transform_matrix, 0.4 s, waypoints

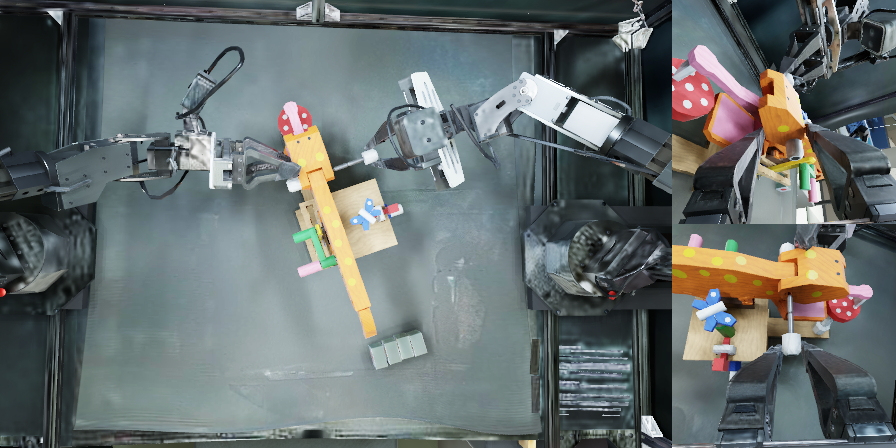R 145 -83 189, -21 72 -66, 92 37 11, 16. L 127 35 187, 3 -99 -15, -41 -15 90, 39. Camera 10 10 846, 5 -6 -100, 1 -100 6
right matrix: -0.325 0.923 -0.207 0.145 0.590 0.369 0.718 -0.083 0.739 0.111 -0.665 0.189; gripper: 0.016
left matrix: 0.914 -0.405 0.030 0.127 -0.033 -0.147 -0.989 0.035 0.405 0.902 -0.148 0.187; gripper: 0.039

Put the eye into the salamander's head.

right matrix: -0.325 0.923 -0.204 0.145 0.591 0.367 0.719 -0.083 0.739 0.113 -0.664 0.189; gripper: 0.000
left matrix: 0.913 -0.406 0.032 0.128 -0.028 -0.141 -0.990 0.035 0.407 0.903 -0.140 0.189; gripper: 0.000
